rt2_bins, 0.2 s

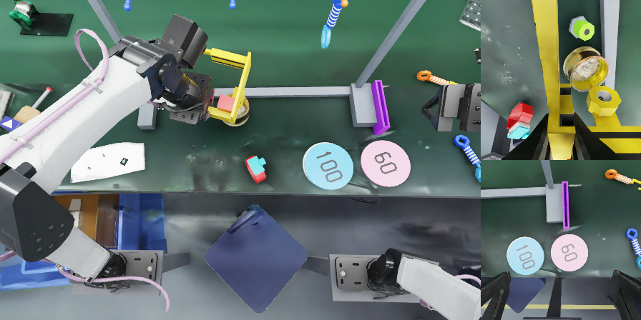R 281 -351 294, 45 3 -89, 0 -100 -3, 90. L 352 94 150, 17 -27 -95, 94 -25 24, 16. Camera 55 3 715, 30 2 -95, 2 -100 -2

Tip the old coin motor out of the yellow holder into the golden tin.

0 128 128 128 128 128 128 0 128 128 128 127 129 128 255
